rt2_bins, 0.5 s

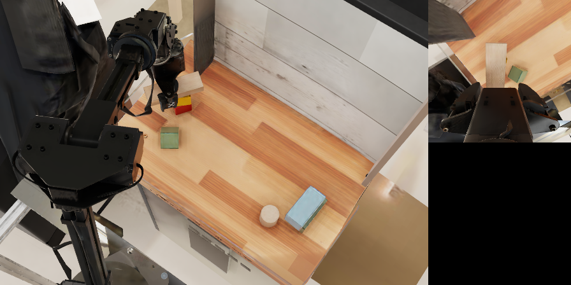R 292 143 95, -3 -2 -100, -56 -83 4, 56. Camera 17 -154 870, 30 21 -93, 58 -81 0

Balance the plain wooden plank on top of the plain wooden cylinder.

0 128 128 128 127 129 129 0
